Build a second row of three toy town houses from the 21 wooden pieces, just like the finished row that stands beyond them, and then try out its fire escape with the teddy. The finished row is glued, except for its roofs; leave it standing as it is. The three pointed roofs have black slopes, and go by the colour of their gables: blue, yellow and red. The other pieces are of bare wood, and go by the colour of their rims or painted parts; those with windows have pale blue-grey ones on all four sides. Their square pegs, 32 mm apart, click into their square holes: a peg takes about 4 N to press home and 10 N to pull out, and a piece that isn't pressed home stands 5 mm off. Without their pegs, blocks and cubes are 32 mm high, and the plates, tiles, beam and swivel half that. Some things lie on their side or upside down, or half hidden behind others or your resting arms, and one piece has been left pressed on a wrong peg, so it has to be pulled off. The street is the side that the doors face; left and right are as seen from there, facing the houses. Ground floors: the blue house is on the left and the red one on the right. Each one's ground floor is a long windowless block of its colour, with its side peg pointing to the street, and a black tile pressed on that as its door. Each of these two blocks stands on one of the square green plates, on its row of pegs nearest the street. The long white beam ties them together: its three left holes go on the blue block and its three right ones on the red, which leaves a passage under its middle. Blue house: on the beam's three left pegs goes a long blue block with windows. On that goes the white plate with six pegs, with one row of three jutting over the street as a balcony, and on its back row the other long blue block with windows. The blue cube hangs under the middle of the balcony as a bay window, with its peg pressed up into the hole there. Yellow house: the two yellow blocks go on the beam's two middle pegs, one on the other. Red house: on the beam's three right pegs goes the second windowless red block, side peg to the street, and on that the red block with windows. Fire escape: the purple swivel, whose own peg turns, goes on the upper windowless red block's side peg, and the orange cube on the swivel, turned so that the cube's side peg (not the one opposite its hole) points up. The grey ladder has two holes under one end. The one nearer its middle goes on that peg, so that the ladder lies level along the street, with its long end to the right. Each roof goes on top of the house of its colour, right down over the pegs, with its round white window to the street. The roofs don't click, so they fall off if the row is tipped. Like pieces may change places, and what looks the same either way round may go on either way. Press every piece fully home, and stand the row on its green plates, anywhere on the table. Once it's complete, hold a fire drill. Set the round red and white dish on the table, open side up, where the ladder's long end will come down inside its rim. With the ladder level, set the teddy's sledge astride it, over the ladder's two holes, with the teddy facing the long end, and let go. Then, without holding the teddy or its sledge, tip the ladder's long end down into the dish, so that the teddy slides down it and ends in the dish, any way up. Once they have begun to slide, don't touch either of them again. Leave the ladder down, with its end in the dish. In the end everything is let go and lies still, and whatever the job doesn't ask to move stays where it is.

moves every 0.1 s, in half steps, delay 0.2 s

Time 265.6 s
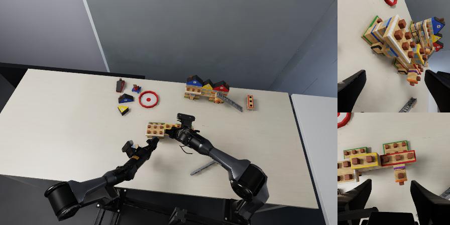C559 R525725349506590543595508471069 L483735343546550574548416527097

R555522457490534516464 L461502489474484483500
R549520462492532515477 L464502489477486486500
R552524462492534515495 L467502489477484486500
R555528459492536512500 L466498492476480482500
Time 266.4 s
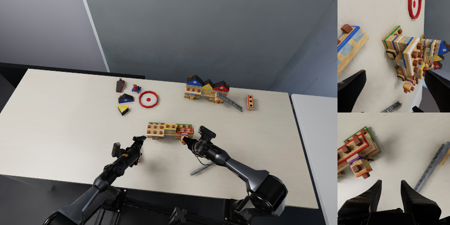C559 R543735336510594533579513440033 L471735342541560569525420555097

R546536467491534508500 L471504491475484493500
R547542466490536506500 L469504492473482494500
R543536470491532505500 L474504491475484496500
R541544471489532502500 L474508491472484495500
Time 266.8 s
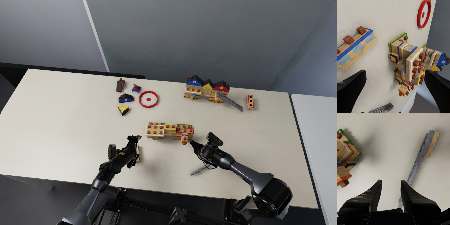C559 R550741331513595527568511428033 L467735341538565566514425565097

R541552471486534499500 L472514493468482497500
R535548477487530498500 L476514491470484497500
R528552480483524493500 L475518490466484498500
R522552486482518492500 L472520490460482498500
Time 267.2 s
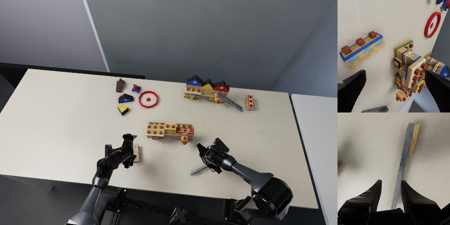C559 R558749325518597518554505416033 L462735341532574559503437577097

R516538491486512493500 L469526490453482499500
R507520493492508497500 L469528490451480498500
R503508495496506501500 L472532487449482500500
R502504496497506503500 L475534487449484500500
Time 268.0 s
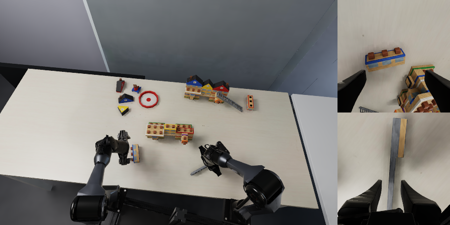C559 R560755324523597510548498412033 L455743340526593526488476596097

L494522490477498501500
L495520488482498500500
L496520490482500500500
L498520489482500500500
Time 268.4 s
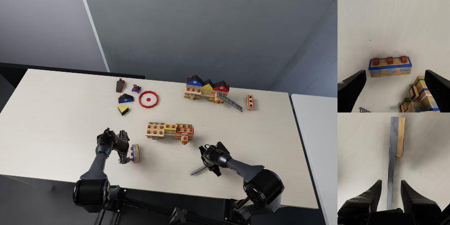C559 R560755324522597509547498412033 L454748340525596514485490598097

L498518489484500500500
L498512489487500501500
L499506490492500499500
L499502490493500501500
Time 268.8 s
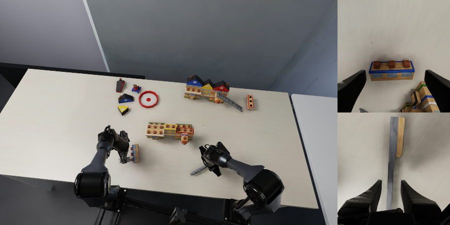C559 R560755324522597509547498412033 L453751340525596508484497599097

L499502490493500501500
L499502490493500501500
L498502489
L499502490
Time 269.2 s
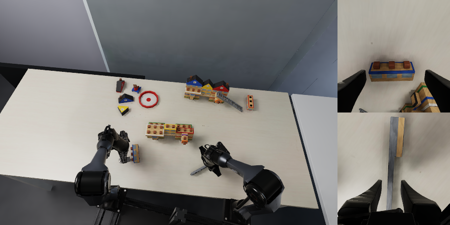C559 R560755324522597509547498411033 L453751340525596507484497599097

L500500494
hold
hold
hold
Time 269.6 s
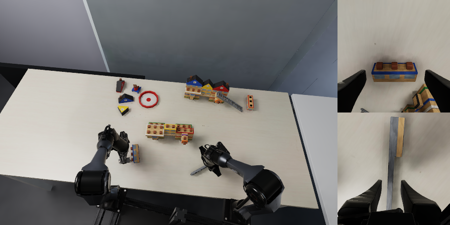C559 R560755324522597509547498411033 L453751339525597504484500599097

hold
L503518500
L506532500
L507540502
L508538503
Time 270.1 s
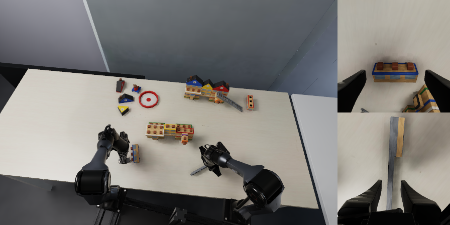C559 R560755324522597509547498411033 L453752339525597503484501599097

L508530503
L507526502
L507522502
L507522502
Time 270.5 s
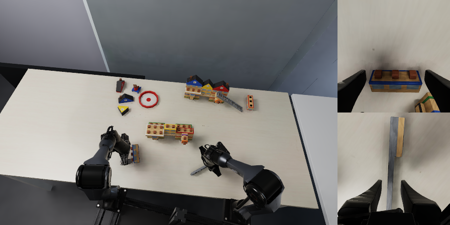C559 R560755324522597509547498411033 L453758339524597503484501599097

L508522501
L507520499
L506514500
L503508500
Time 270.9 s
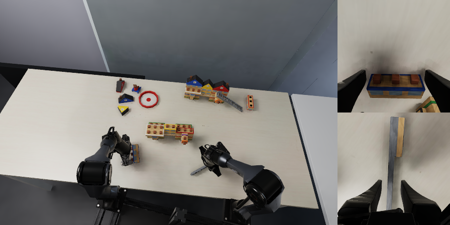C559 R560755324522597509547498411033 L454761339524597503484501599097

L503506500
L504504499
L503504497
L503504497
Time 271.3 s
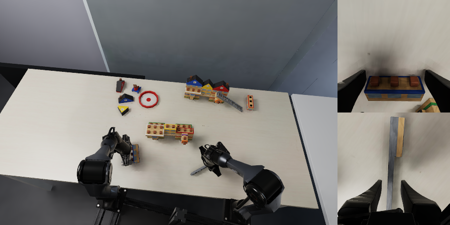C559 R560755324522597509546498411033 L454762339524597503484500599097

L503504500
hold
hold
hold
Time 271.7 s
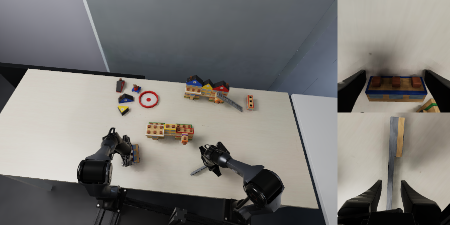C559 R560755324522597509546498411033 L455762339525597503484501599097

hold
hold
L499500499500502500469
L499500499500502500469
L500498500500500500482
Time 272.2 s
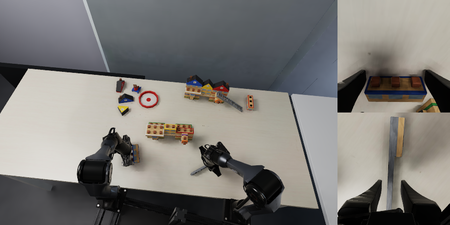C559 R560755324522597509546498411033 L455762339525597504484500599091

L500498500500500500490
L500472500510500499490
L500446503521502500490
L502430506535504501490
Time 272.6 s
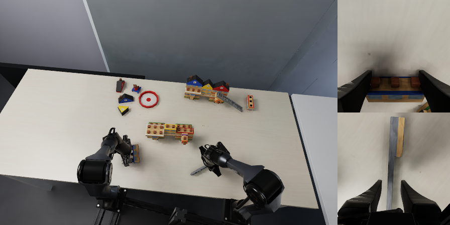C559 R560755324522597509546498411033 L455762339525597504485500599077

L504428504541506501490
L502434506544510501490
L502436509545512503490
L506440513549514504490
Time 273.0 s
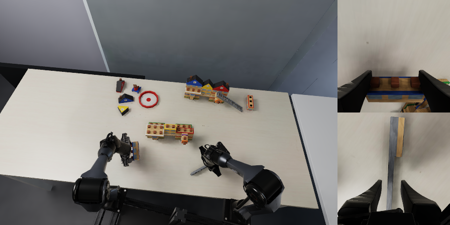C559 R560755324522597509546498411033 L456751339526594523487480597077

L507440517549514504490
L510444520551516506490
L511444522549518507490
L513444521548520509490
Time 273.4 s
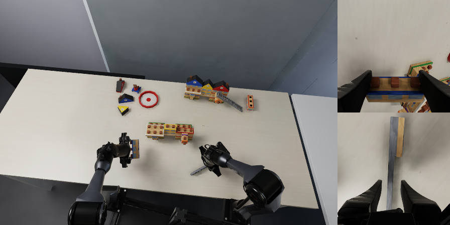C559 R560755324522597509546498411033 L457743341527586544496456589077

L514444522549520510490
L516444524547520511490
L514446525549520513490
L515446526547522514490
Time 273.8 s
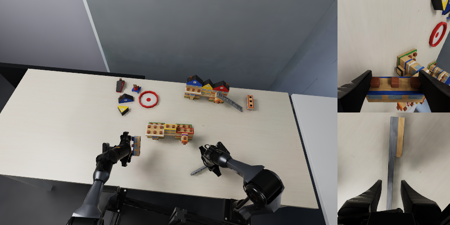C559 R560755324522597509546498411033 L459737343528576558506438578077

L517446525547522517490
L518446527547522520490
L520446528545520521490
L520448528544520525490
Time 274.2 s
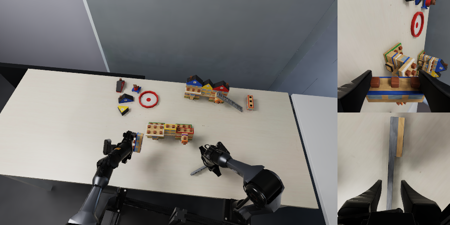C559 R560755324522597509546498411033 L462730347531563571521423560077

L520448528544518525490
L520450528542518530490
L519452531542516530490
L521452530541514531490
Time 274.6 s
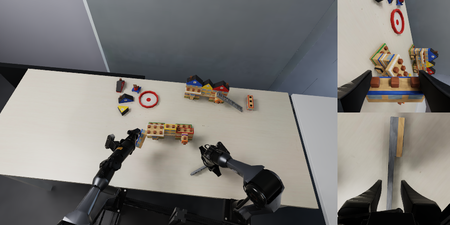C559 R560755324522597509546498411033 L466723351533549580540415535077

L522456531540514534490
L524458533539514538490
L525460534539512541490
L525460534539510541490
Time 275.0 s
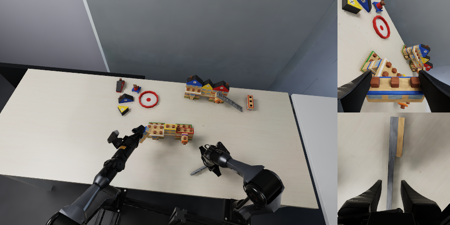C559 R560755324522597509546498411033 L470719355533539586556419516077

L525458534536506540490
L524460533533502540490
L524464533531500542490
L522470531530498543490
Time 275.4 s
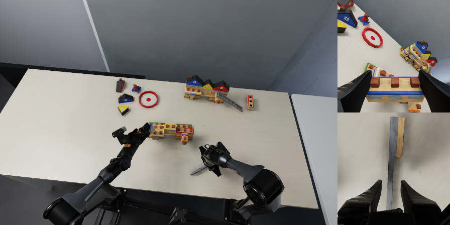C559 R560755324522597509546498411033 L474716358531533589572431501077

L524472530527498543490
L525476528524496545490
L525476528523494544490
L524482527521492545490
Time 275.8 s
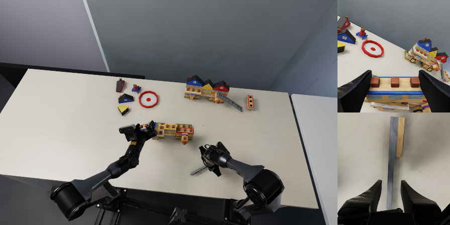C559 R560755324522597509546498411033 L479716363523529593589455492077

L523486525518492545490
L523496523516492545490
L523500520512492540490
L519500515508494530490
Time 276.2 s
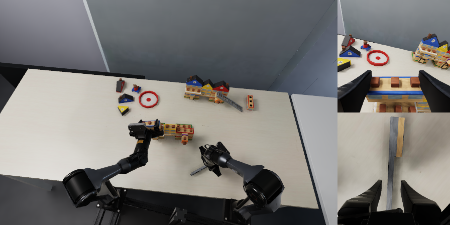C559 R560755324522597509546498411033 L482717367513526596598481492077

L513500512506496519490
L509500508506498510490
L511500506505500506490
L510498505
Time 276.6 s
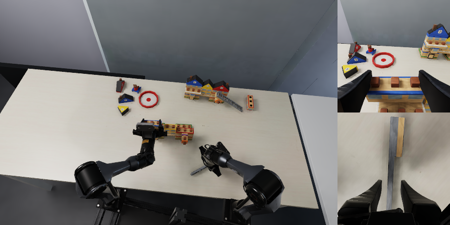C559 R560755324522597509546498411033 L484720369507527596600497494077

L512498505505500503490
L512498505
L512494505506500500490
L510490505
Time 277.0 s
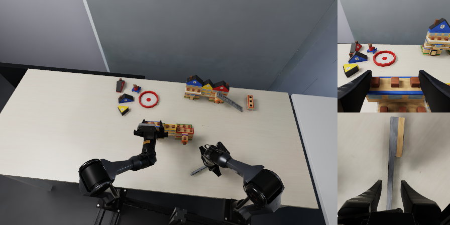C559 R560755324522597509546498411033 L485723369506527596600500494077

L511490504
L510490502
L510490502
L508490503
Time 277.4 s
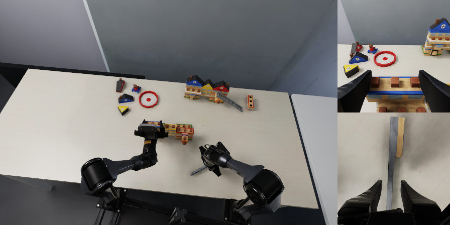C559 R560755324522597509546498411033 L485723369505527596600501495077

L508490503
L508490503
L507490502
L504492502
L503494500
L500496500
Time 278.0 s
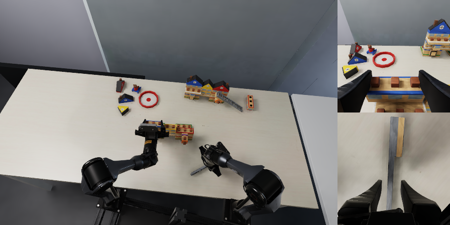C559 R560755324522597509546498411033 L486722369506526596600500494077

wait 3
L503498500
L506500500
L507502499
L508504501
L506510500
